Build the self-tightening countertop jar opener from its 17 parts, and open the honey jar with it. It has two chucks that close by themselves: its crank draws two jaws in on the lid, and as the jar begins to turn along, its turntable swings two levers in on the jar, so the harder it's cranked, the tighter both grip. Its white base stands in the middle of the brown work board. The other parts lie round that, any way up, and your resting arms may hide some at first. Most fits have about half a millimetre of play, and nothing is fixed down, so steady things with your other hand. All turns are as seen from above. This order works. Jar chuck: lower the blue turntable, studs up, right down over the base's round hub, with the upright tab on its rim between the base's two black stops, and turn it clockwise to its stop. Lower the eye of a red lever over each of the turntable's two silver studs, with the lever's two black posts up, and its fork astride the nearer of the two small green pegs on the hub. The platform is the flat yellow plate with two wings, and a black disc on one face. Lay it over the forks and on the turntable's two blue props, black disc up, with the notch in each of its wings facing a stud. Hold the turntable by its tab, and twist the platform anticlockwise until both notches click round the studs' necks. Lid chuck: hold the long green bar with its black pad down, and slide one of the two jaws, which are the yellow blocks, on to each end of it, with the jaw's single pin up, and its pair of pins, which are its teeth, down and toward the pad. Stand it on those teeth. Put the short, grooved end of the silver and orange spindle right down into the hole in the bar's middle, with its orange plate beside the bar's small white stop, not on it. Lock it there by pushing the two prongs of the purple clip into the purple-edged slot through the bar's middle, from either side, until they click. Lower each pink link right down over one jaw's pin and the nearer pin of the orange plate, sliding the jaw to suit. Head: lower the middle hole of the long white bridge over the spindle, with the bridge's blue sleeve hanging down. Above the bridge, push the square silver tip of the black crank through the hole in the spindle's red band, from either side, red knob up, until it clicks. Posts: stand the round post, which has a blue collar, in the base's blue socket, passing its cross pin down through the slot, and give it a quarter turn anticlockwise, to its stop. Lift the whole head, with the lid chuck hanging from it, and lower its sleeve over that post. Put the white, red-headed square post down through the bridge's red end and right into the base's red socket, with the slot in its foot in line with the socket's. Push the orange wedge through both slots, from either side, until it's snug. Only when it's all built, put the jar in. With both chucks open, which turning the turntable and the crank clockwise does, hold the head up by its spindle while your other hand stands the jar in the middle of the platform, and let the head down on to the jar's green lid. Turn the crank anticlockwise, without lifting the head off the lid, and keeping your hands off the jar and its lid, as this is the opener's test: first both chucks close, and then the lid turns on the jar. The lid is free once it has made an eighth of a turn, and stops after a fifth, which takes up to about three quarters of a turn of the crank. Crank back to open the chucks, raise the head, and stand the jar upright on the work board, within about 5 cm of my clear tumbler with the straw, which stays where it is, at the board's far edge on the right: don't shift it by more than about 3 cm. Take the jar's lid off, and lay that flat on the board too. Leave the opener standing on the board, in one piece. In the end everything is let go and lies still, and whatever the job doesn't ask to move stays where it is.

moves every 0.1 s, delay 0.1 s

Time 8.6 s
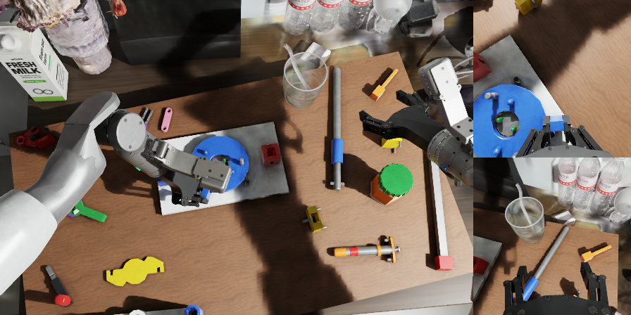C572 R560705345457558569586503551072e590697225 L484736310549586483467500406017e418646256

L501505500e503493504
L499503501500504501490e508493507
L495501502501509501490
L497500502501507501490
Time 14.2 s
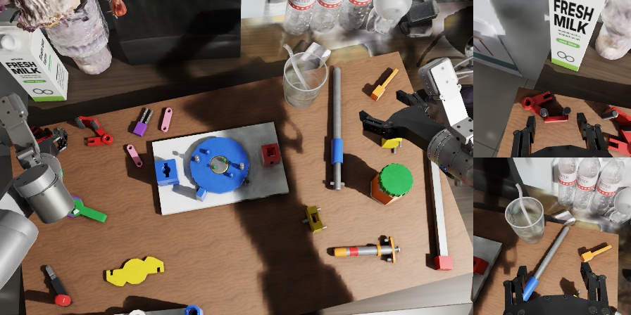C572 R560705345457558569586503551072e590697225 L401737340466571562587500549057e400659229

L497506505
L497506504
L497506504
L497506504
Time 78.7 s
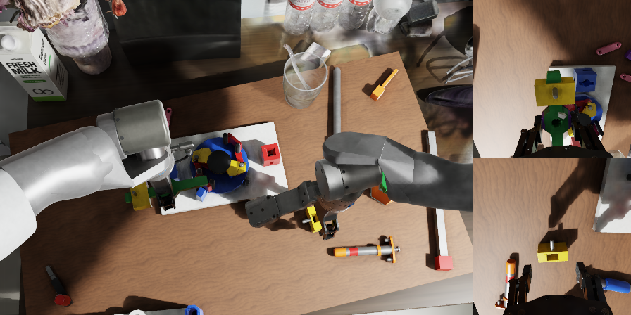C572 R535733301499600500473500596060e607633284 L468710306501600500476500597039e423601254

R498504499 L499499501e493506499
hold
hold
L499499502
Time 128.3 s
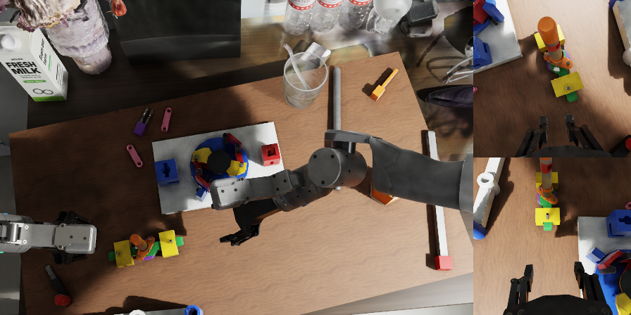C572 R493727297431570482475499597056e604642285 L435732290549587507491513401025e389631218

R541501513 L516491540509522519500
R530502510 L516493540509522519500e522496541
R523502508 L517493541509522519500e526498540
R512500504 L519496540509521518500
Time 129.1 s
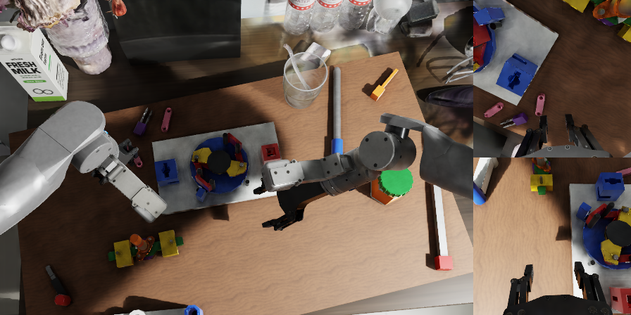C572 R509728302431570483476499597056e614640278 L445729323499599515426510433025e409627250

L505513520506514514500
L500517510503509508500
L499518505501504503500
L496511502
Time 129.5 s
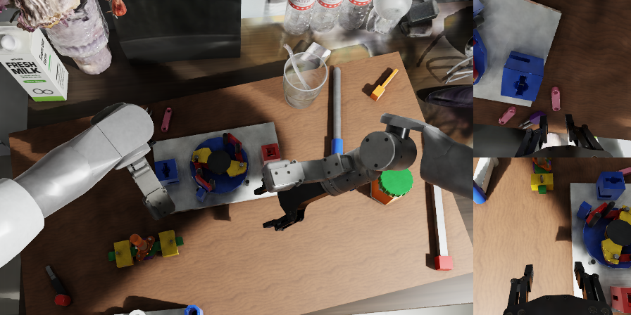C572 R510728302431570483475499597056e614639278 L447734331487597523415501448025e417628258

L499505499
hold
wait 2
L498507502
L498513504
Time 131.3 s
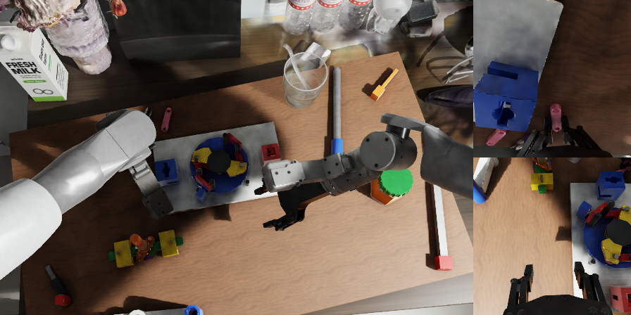C572 R510728302431570483475499597056e614639278 L445745333487597523415500448013e421635260

L500500500500500500494
L500500500500500500494
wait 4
L500491500
L500483500
L506471494500492500490
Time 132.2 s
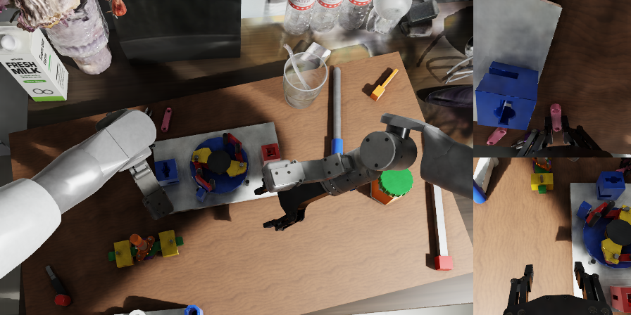C572 R510728302431570483475499597056e614639278 L446743333486597522415500448013e421633260

L512465486500484500490
L525466468501477500490
L531470452501471500490
L532478440500470499490
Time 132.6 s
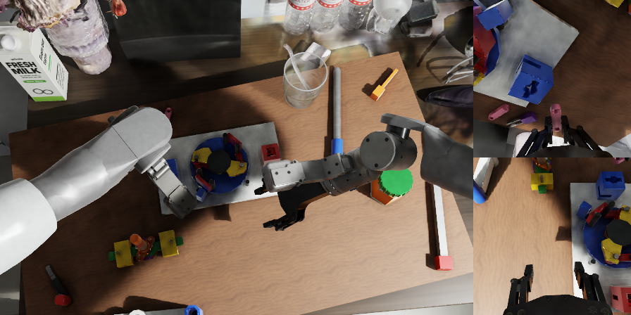C572 R510728302431570483475499597056e614639278 L451730323479596518433499425013e419628259

L525482438501470499490
L516492436500470500490e500492499
L511499436500469500490e499498499
L503506460501479501490
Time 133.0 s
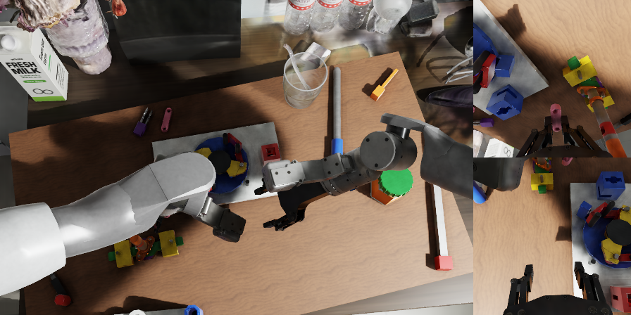C572 R510728302431570483475499597056e614639278 L461725298474596507476500403013e418625258

L502512479500489500490
L500515492499494500490
L500517496499497499490e504507503
L500510500e504501502
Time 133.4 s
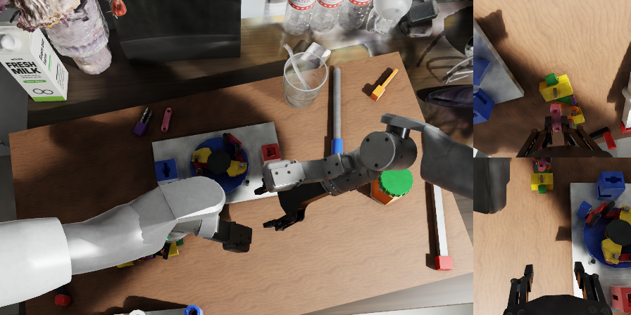C572 R510728302431570483475499597056e614639278 L462730289473596503492500400013e418629258

L498503501
hold
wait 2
L499501501500501501490
L499502500500503501490
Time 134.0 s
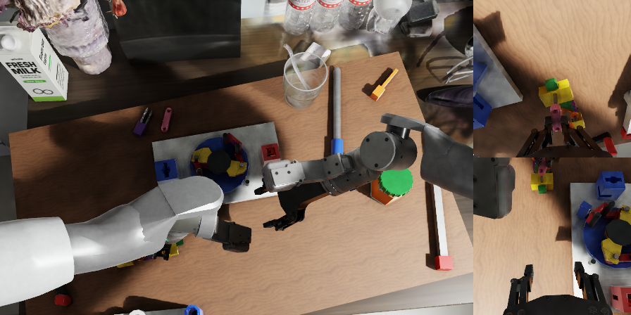C572 R510728302431570483475499597056e614639278 L462732289474596502493500400013e418630258

L499503500
L500505499
L500506499
L500507499
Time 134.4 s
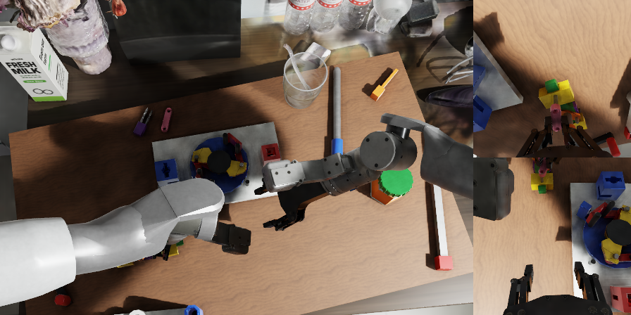C572 R510728302431570483475499597056e614639278 L462733289473596503490500400013e419630259

L500504500e504498502
Le504496502
hold
hold
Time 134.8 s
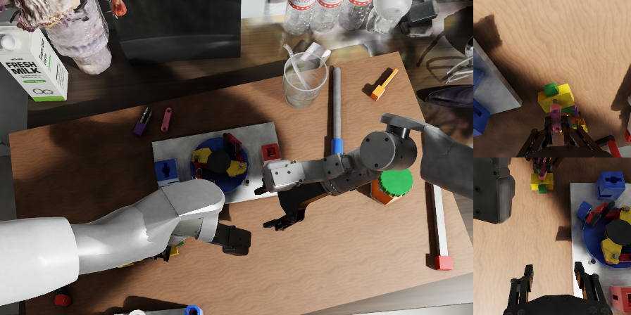C572 R510728302431570483475499597056e614639278 L462734289473596503490500401013e420630259

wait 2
L499500500500499501490
L499502500
L500503500
L500505499
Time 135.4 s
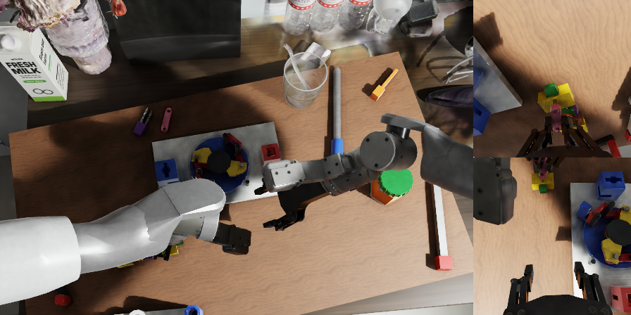C572 R510728302431570483475499597056e614639278 L462735289472596503491500400013e420630260

L500505499
L499505499e504497502
L500504500e505496502
L499503501
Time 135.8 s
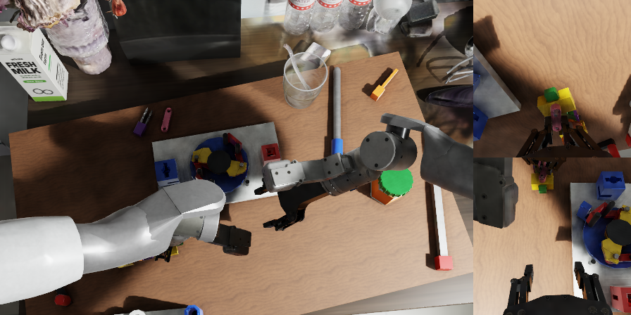C572 R510728302431570483475499597056e614639278 L462736289472596503491500400013e421630260

L499504500
L500503499
L500502499
L500500500
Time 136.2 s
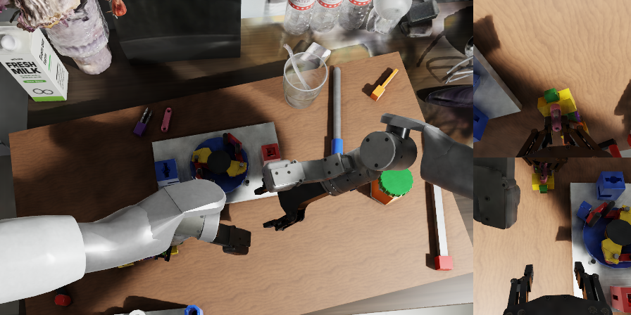C572 R510728302431570483475499597056e614639278 L462737289472596503491500400013e422630260

hold
hold
hold
L500500500500500500514
L500500500500500500505
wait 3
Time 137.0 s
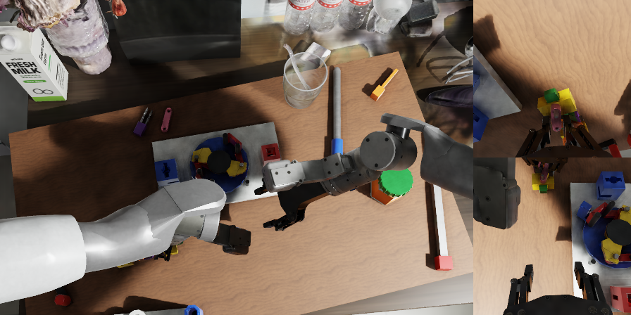C572 R510728302431570483475499597056e614639278 L462737289472596503491500400018e422630260

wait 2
L502492499
L505484499
L508475502502500494511
L509469505503499488511
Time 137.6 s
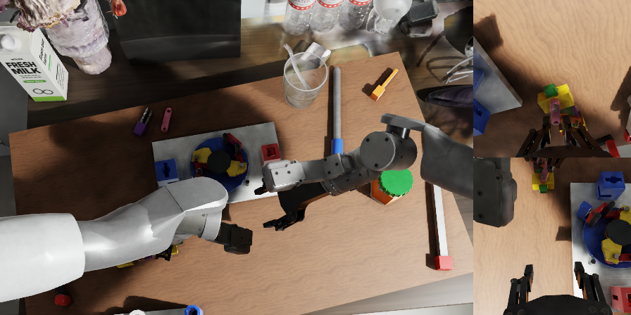C572 R510728302431570483475499597056e614639278 L463733289473596503491500400019e420628259

L505473515505495478508
L503479525508493471500
L497487529508488471500e453514455
L497493530507485472500e465519460
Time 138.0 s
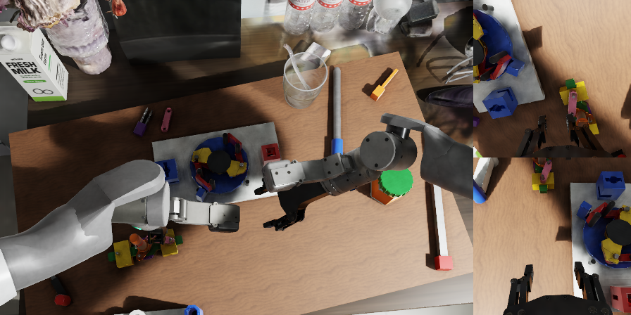C572 R510728302431570483475499597056e614639278 L466723297505599512500512401029e405628246

L495497535508482474500
L493501535507479476500
L493504534506477478500
L493506535506475479500
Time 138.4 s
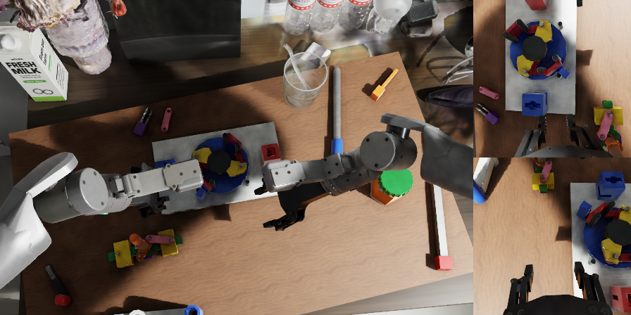C572 R510728302431570483475499597056e614639278 L465722311535589530531519407029e395637233

L493508534505474482500
L492510534503472484500
L494512533502471486500
L497514532502471488500
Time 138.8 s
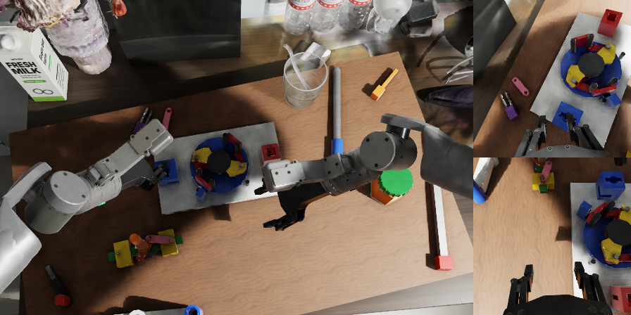C572 R510728302431570483475499597056e614639278 L461724327539575553569513429029e395648229

L499517531500471490500e518538505
L499519530499470492500e524540508
L501521524498474493500
L503521518498478495500
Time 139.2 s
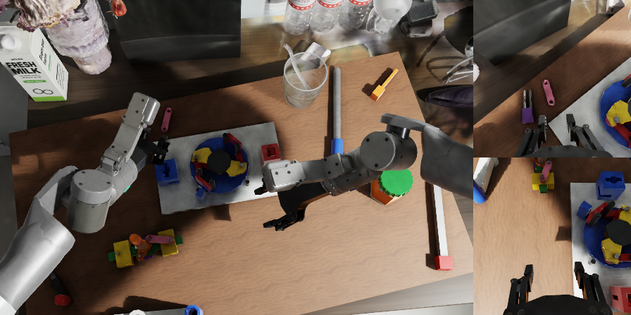C572 R510728302431570483475499597056e614639278 L459731340522570568594504465029e402661232

L502518515498487498500
L505516512499495499500
L500508508
L500503502
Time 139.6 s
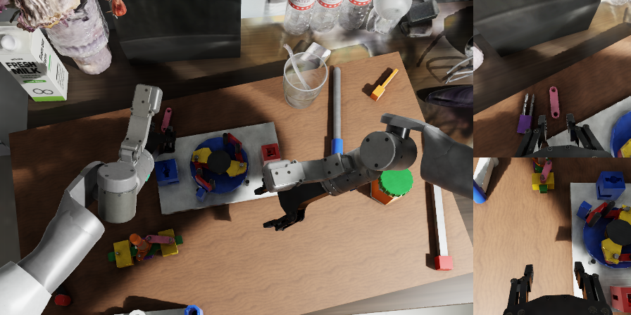C572 R510728302431570483475499597056e614639278 L460737346513571569598500481029e409668236

hold
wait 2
L501505505
L502509509
L502509508
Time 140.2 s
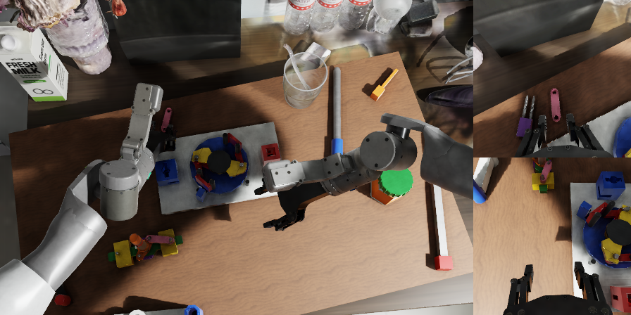C572 R510728302431570483475499597056e614639278 L460739347513571569598500482029e411668237

L501507507
L501505506
L502505505
L501504505
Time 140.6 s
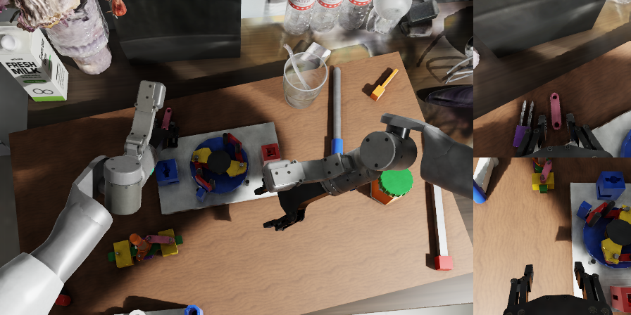C572 R510728302431570483475499597056e614639278 L461742350513571569598500482029e413669239

L501504505
L501504506
L501503504
L500502502499500500477
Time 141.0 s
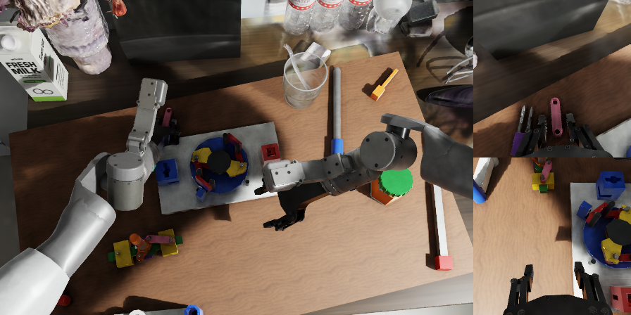C572 R510728302431570483475499597056e614639278 L461744352513571569598500482029e415670241

L500502500499500500477
L501501499500500500487
L501501499500500500493
L501501499500500500493
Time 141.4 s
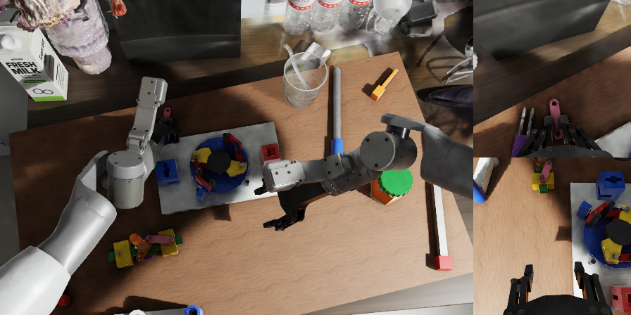C572 R510728302431570483475499597056e614639278 L461744353513571569598500482013e416670241

L501501499500500500493
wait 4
R493500498 L501493499
R486500496 L500485499
R474500491 L495476497500507500490
R466500488 L492470494501513500490
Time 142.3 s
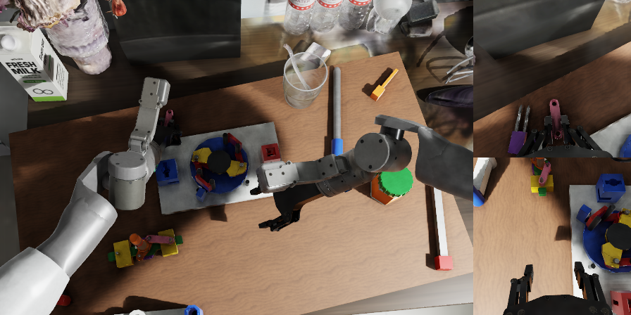C572 R506728302431571484476499597056e612640280 L463741351515572568598499479013e413668240

R455501483 L481473479501521500490
R447503481499499500500 L476477464501527500490
R444505479e467526514 L467483455501528501490
R444508481499500501500e465529511 L469485452501528501490
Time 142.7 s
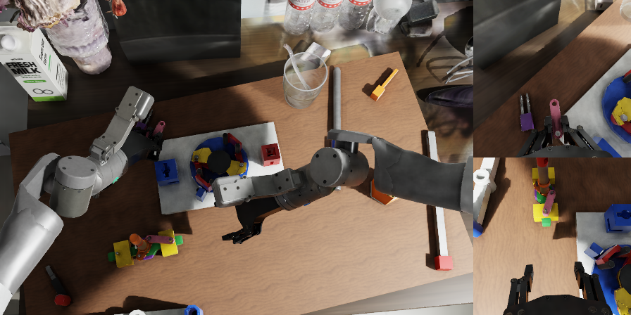C572 R489729296432571483476499597056e602645285 L458733339538571559585499447013e401658232

R454512485 L469489449501528501490
R463515487 L469490448501529501490
R476515493 L471492447500529501490e487488475
R483513494 L472492449500528500490e491492479
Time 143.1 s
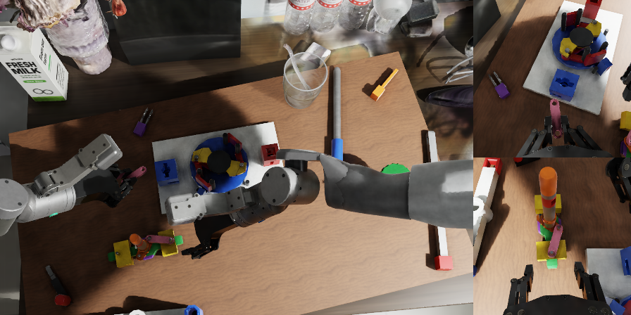C572 R472734290431570483476500597056e590653288 L448729315560571536553499415013e391648220

R492508498 L478494450501527500490
R497503498 L480496451501527501490
L494498454500528500490
L504500458501528500490
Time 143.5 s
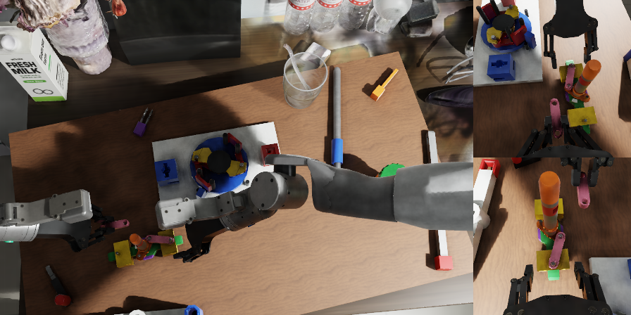C572 R469736289431570483476500597056e587655288 L443728292570571508512499401013e389646214

L513500475501520500490
L515500491501511500490
L511504499501505500490
L504510500
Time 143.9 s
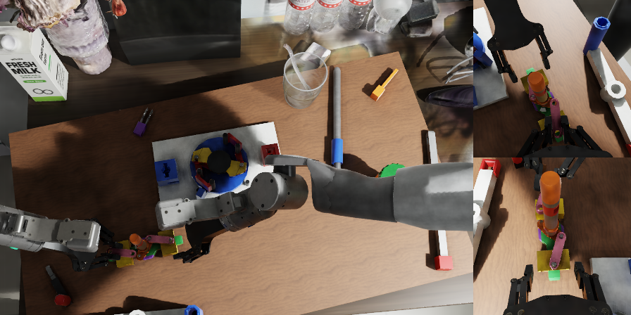C572 R469737289431570483476500597056e586655288 L447729282570571491488499401013e390646216

L500508501
L499502502
L499499504
L499499503
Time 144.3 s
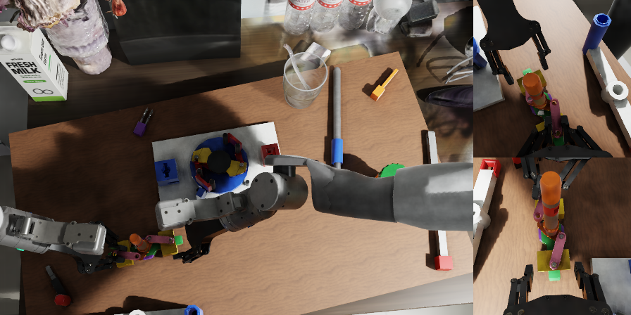C572 R469737289431570483476500597056e586656288 L448731282569571490487499401013e390647217

L499498503
L499498503
L499498502
L499499502
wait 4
R497503499499499500500
R494506499
R496505499
R497504498
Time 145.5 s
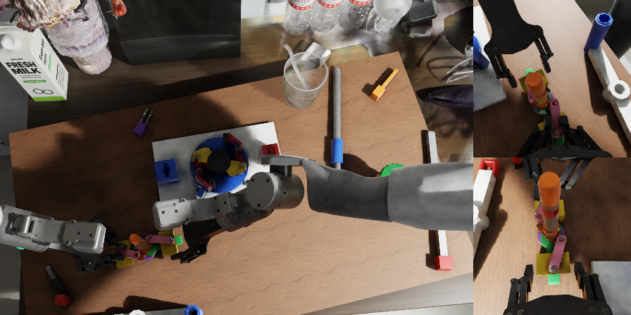C572 R467738289431570482476501597056e585656288 L448731282569571490487499401013e390647217

R497504499499499500500
R496505498
R497503500
R497503499
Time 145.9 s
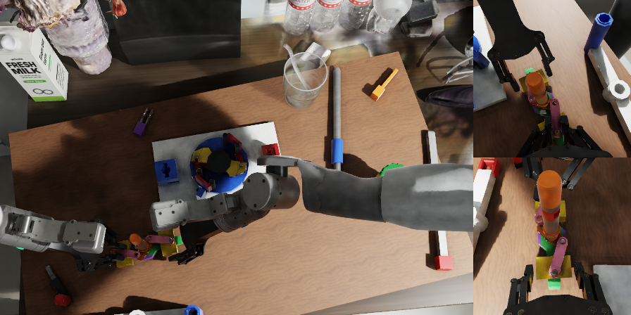C572 R466740289431570481475502597056e583657288 L448731282569571490487499401013e390647217

R496504499
R496504498
R498502499500500500477
R500500500500500500477
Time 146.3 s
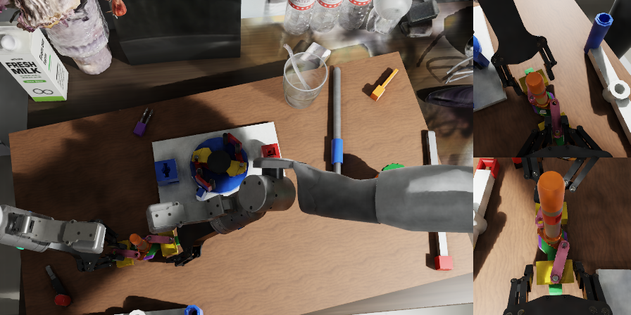C572 R465741288431570481475502597052e581658288 L448731282569571490487499401013e390647217

R500500500500500500484
R500500500500500500489
R500500500500500500489
R500500500500500500489
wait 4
L501500500
L502500500501499499490
L502502500
